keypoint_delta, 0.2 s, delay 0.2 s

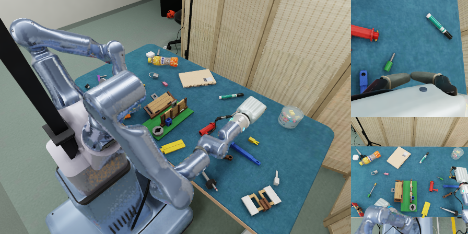R 289 616 602, -1 82 57, 66 -42 62, 0, tips -6 84 129, -3 111 135, -12 86 85, -30 85 81, -49 91 78. L -237 761 778, 1 100 0, -27 1 96, 39, tips -8 65 135, -6 126 143, 5 86 86, 23 87 81, 41 93 79. Camera 780, 0 73 68, 100 0 0

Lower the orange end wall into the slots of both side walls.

R500500500500500500500500500t500500500i500500500m500500500 L500509500498500505501499496t500500500i500500500
